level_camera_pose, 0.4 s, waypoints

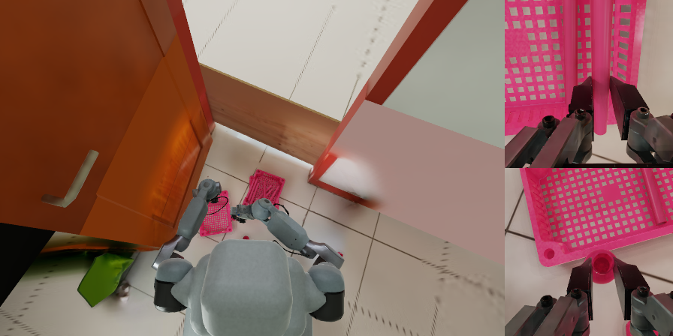R -103 1387 239, -50 87 4, 7 -1 100, 18. L -214 1425 357, -2 99 10, -13 -10 99, 15. Camera 1491, 0 93 36, 100 0 0
R474847310450587504507499600018 L446856339498599510487490599015

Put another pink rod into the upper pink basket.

R460853306450587499497500600003 L446856339498599510487489599002
